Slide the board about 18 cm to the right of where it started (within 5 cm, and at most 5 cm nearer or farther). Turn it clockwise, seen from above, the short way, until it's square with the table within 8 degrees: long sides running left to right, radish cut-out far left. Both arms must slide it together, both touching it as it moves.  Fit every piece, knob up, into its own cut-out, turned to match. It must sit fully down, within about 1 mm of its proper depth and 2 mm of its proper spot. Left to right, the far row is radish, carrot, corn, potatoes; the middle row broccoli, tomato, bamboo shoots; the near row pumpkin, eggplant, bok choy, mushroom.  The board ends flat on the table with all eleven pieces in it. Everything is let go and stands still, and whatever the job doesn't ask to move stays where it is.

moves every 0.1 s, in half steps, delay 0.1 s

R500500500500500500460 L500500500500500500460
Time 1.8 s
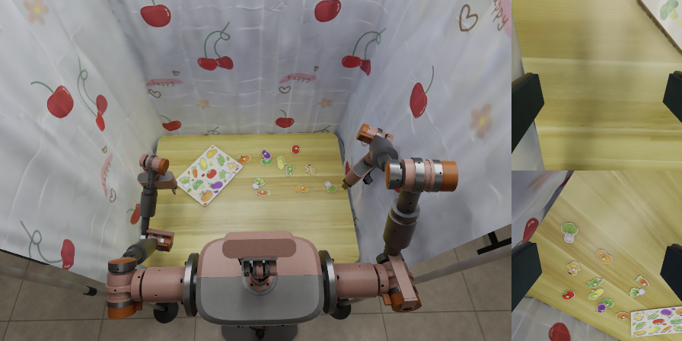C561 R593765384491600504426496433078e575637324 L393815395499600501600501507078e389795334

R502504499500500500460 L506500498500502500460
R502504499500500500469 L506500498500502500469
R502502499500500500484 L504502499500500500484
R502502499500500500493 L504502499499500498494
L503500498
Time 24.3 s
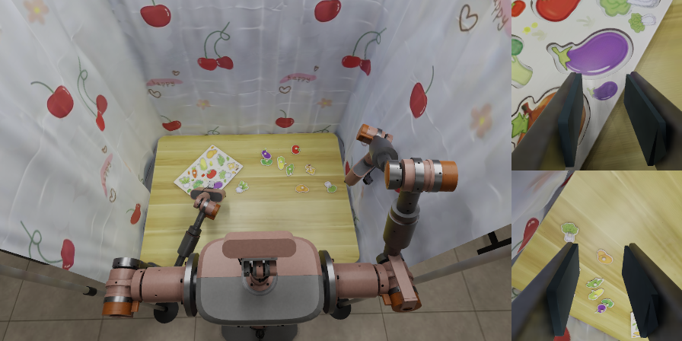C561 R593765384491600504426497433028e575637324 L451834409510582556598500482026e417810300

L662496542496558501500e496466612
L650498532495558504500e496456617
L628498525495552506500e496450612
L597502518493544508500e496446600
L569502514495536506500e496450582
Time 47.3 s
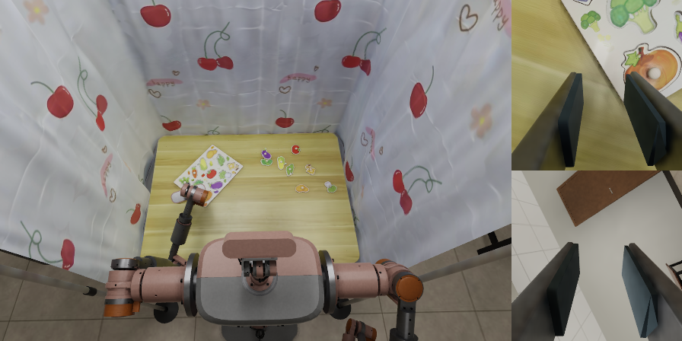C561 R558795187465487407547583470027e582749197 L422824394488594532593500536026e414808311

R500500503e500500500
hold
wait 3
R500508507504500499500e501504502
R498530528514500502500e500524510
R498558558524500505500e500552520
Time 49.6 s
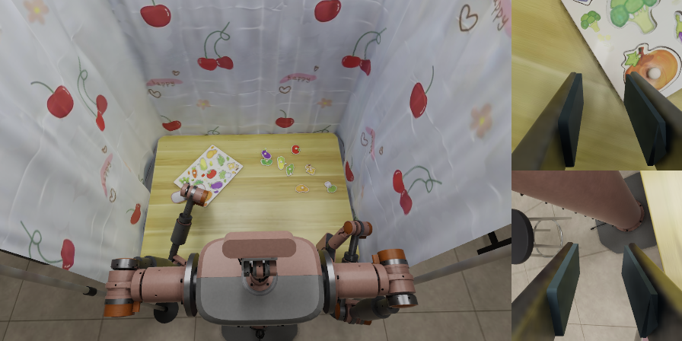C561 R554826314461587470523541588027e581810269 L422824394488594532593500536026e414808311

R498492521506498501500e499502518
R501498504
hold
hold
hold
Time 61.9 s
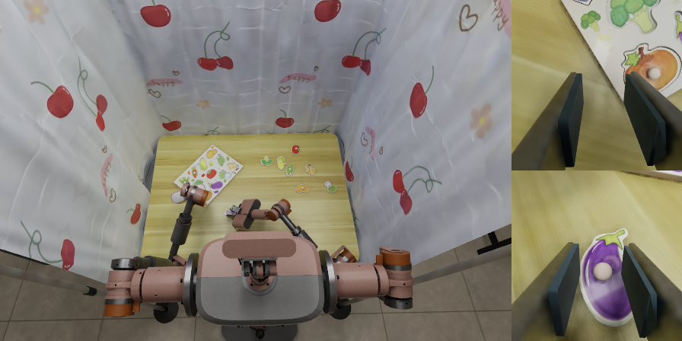C561 R466835378434569529541501591027e576808306 L422824394488594532593500536026e414808311

R498490501
hold
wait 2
R510508520499504498500e500496510
R536524576496514491500e500488540
R574538644493528483500e498474578
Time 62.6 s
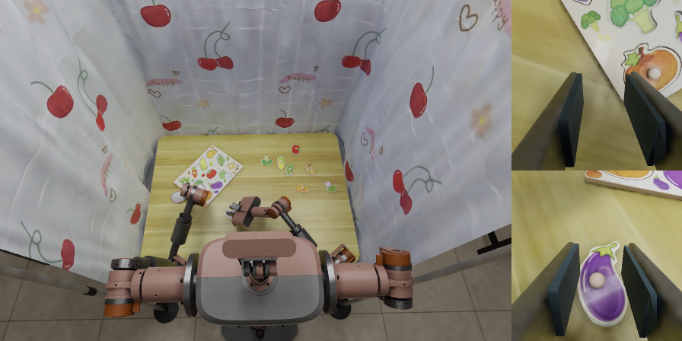C561 R467834382435570530543501590027e575807310 L422824394488594532593500536026e414808311

R606536695490538480500e499458607
R630522717489546478500e498442623
R642502714487548479500e498428626
R637482690487546485500e498420618
R620468657488542491500e500422602
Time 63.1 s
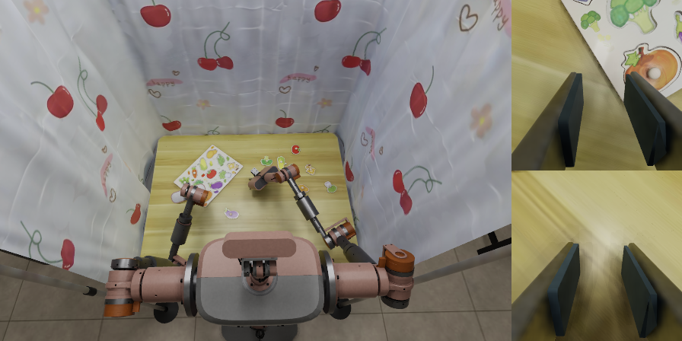C561 R497840431463583541574500568027e574795335 L422824394488594532593500536026e414808311

R590468613491532494500e501434576
R553476565495518496500e500456547
R521488525497506500500e499482518
R504496505
hold
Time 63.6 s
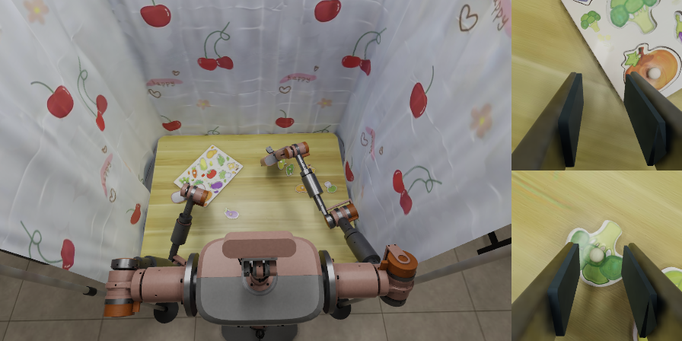C561 R514834452474587542586500552027e574782350 L422824394488594532593500536026e414808311

hold
hold
R492514506e492494503
R479542515e483486507
R478546514502498499500e482484509
R489524505e491492504
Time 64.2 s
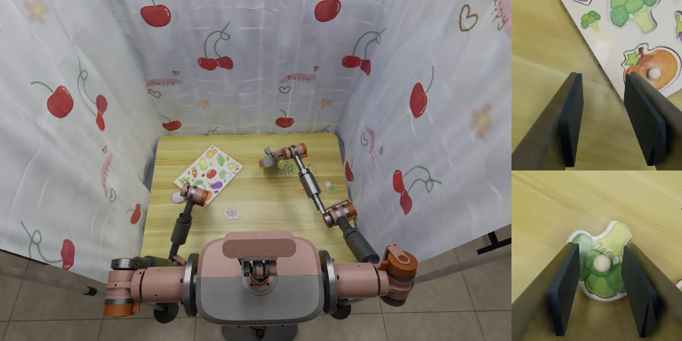C561 R511840454474587542586501552027e572781351 L422824394488594532593500536026e414808311

R497506500
hold
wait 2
R502500503e500498503
R506500505498502501500e501494504
R508500507e502494506
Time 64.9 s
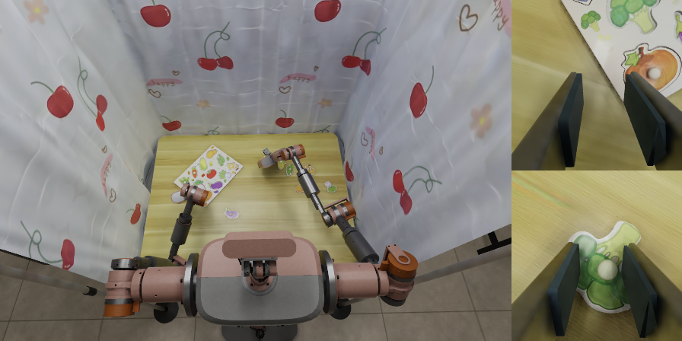C561 R510842454474587542585500552027e571780352 L422824394488594532593500536026e414808311

R505500504e501496504
hold
hold
hold
hold
R500500500500502500482
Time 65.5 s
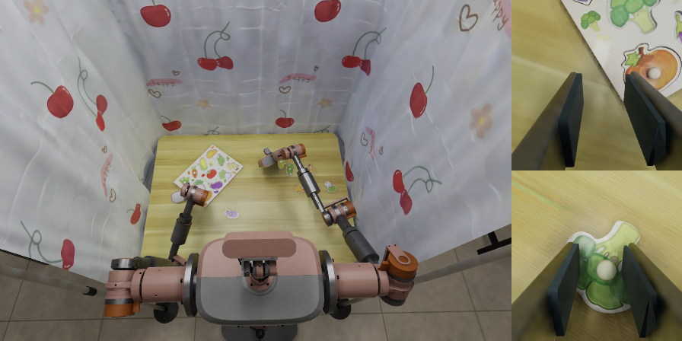C561 R511842455474587542586501552027e572779352 L422824394488594532593500536026e414808311

R500500500500502500482
R500500500500500500495
R500500500
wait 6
R498464501e500492507
R498396501e502482516
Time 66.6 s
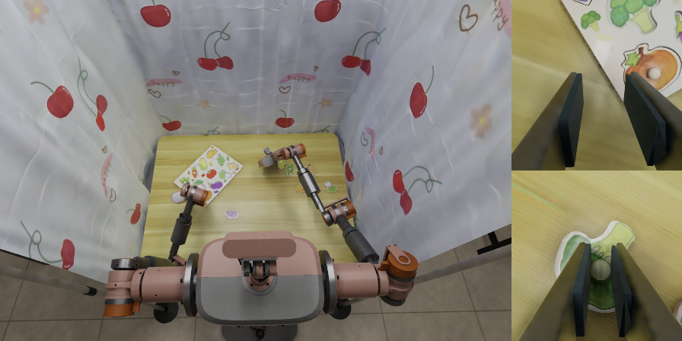C561 R511841455474587542586501551012e572779352 L422824394488594532593500536026e414808311

R501380504e503480518
R501434504e503488510
R501484502
hold
hold
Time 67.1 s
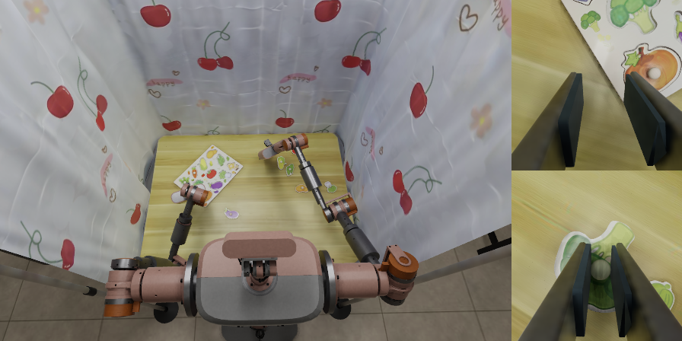C561 R511824455474587542586501551012e572777355 L422824394488594532593500536026e414808311

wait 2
R496502495500498500500e500502500
R487506479499490498500e499506496
R478514459496478495500e500512490
R468522439495468494500e498518484
R459528421494458492500e501524477
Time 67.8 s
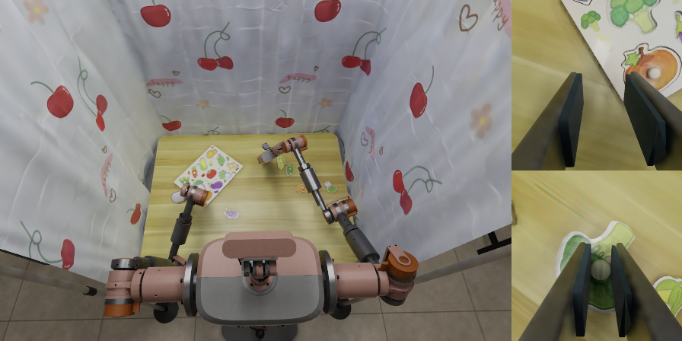C561 R508826450472588538579499561012e572778353 L422824394488594532593500536026e414808311

R452532401494450492500e501530474
R446532383495444494500e502534469
R447532367494438495500e503536463
R448530355495432496500e502536462
R449524346494430499500e503536460
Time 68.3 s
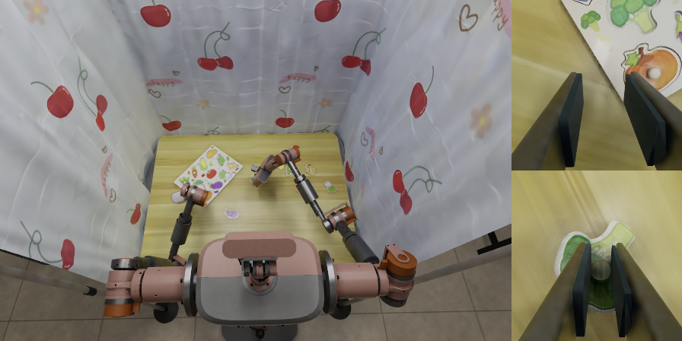C561 R495834420464592517538498593012e573786346 L422824394488594532593500536026e414808311

R455520340494428502500e503534460
R461516338495428504500e502532459
R470512341496430505500e502530459
R478506348496434508500e502528462
R484502360494440509500e502524466
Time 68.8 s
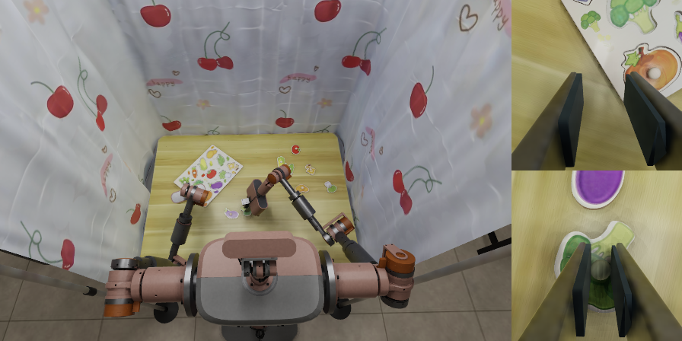C561 R485838379460591487472501596012e573794336 L422824394488594532593500536026e414808311

R490498378497448510500e502520469
R495496402497458510500e501516474
R498496427498468507500e501510482
R499498458498482504500e500506490
R498500484498494501500e499502496
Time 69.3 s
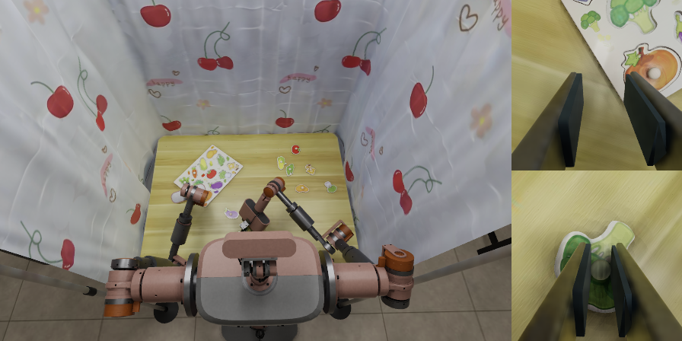C561 R483837353462587469436500577012e574799329 L422824394488594532593500536026e414808311

R499500496
hold
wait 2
R500510500e504502499
R501526502e509506496
R501530502503502500500e511506495
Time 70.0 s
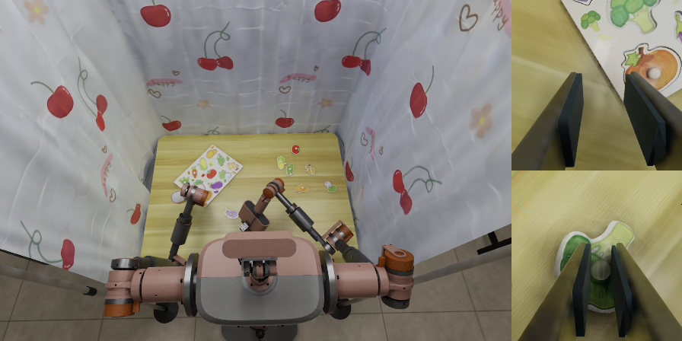C561 R483839352462587468435499576012e574799329 L422824394488594532593500536026e414808311

R503516500e508504497
R502506499
hold
hold
hold
R500500500500500500515
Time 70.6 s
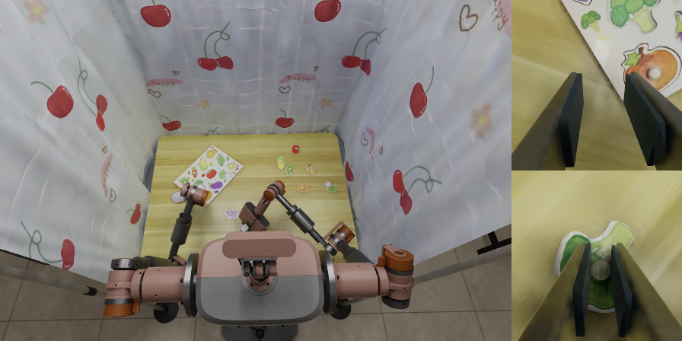C561 R483842352462587469435499576012e575800328 L422824394488594532593500536026e414808311

R500500500500498500515
hold
hold
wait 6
R498474501e496494508
R498426501e487486519
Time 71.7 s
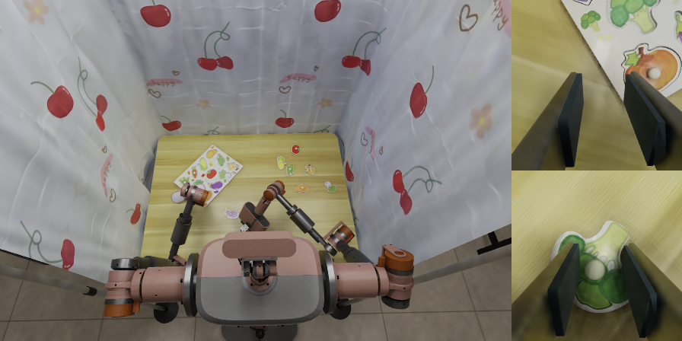C561 R483841351462587469435499576027e575800329 L422824394488594532593500536026e414808311

R500416500e487484522
R498454501e494490512
R500488503
hold
hold
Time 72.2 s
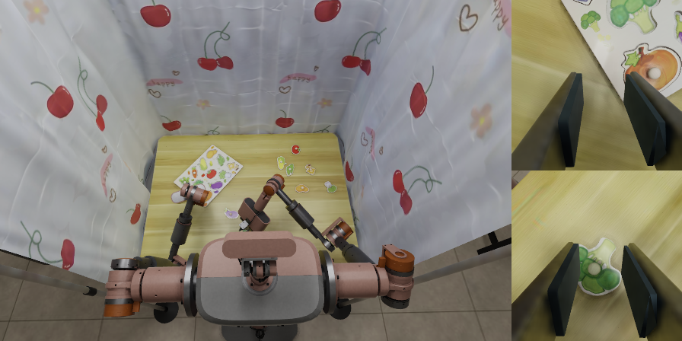C561 R483829351462587469435498576027e573797332 L422824394488594532593500536026e414808311

hold
R496502508500504500500e501500502
R486508528500516500500e500496507
R474516556500532500500e501494512
R465522585501544502500e503490518
R463526612502554503500e502486523
R465526635502564503500e503484528
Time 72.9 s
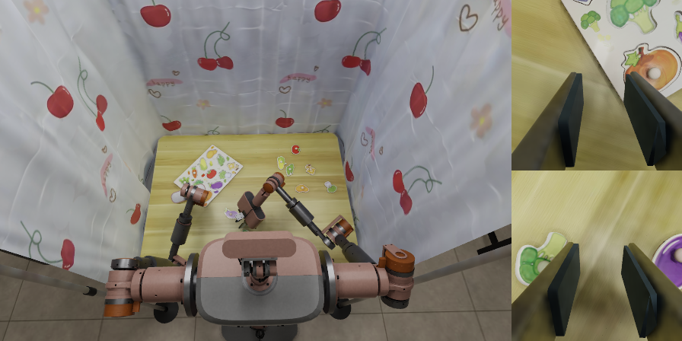C561 R477833365454586480458499591027e573795335 L422824394488594532593500536026e414808311

R471524650503568508500e502480530
R479522661505570511500e504480529
R493518669504572512500e502478530
R504510671506568515500e502476530
R515500663507564517500e504478529
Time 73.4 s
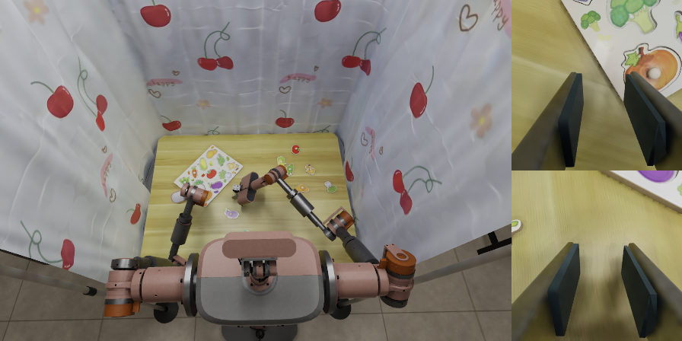C561 R471838407444581516523497597027e574791342 L422824394488594532593500536026e414808311

R522494648507558520500e505480526
R526490630509548518500e504482522
R527488604507538517500e503484518
R522490578507528512500e502488513
R515494544505514506500e502492509
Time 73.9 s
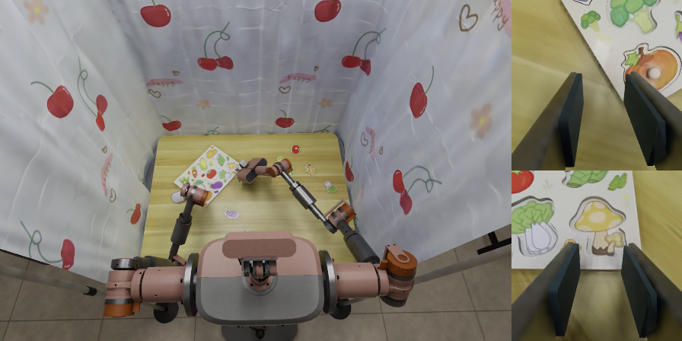C561 R476836441446570546565500576027e575786347 L422824394488594532593500536026e414808311

R505496516e501496504
R501498504
hold
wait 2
L508502507498504501500e499498506
L531504522498516501500e495494521
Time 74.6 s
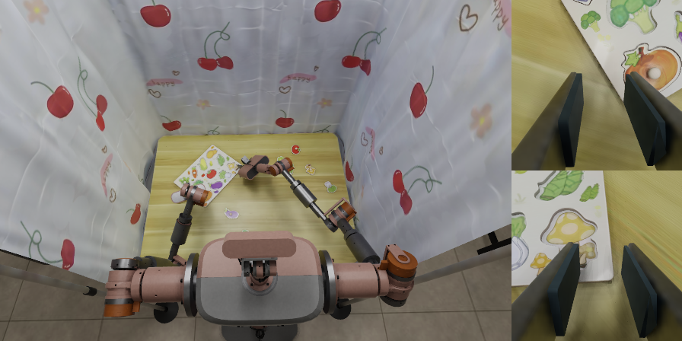C561 R478836445447568550568500573027e575785348 L422824394488594532594500535026e414807312

L560506538497534502500e488488538
L582508551495548504500e481478559
L595514555491556504500e477470574
L599520551488560507500e474460583
L591526543486562508500e472452587
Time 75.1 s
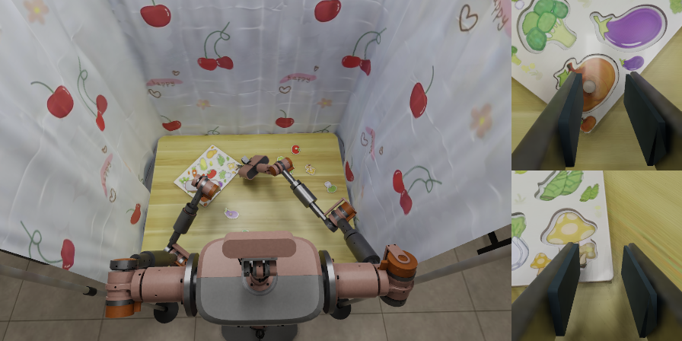C561 R478836445447568550568500573027e575785348 L442827405498596529600503497026e411802324

L575530534483560507500e471444588
L552532527480552510500e469438587
L530532520479544508500e470434581
L510528517479536508500e473436572
L493522515480528507500e478438561
